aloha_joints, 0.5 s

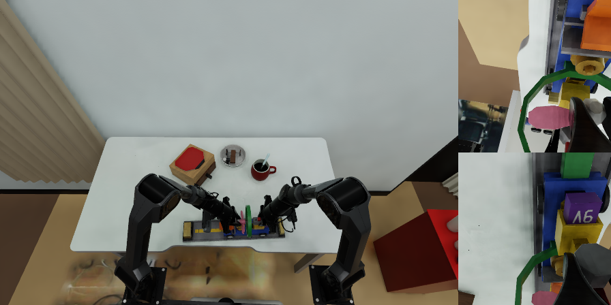R joints 28 110 -40 50 25 67, 220 -101 109, -2 34 -94, -100 -4 1, 28. L joints -34 120 -49 -85 31 -50, 216 -3 109, -11 -59 -80, 99 3 -15, 18. Camera -110 18 1065, 57 1 -82, 0 -100 -1
[-0.589, 2.098, -0.856, -1.482, 0.542, -0.877, 0.18, 0.484, 1.916, -0.702, 0.873, 0.430, 1.170, 0.28]

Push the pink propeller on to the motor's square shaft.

[-0.608, 2.103, -0.869, -1.482, 0.532, -0.899, 0.00, 0.484, 1.916, -0.702, 0.873, 0.430, 1.169, 0.00]
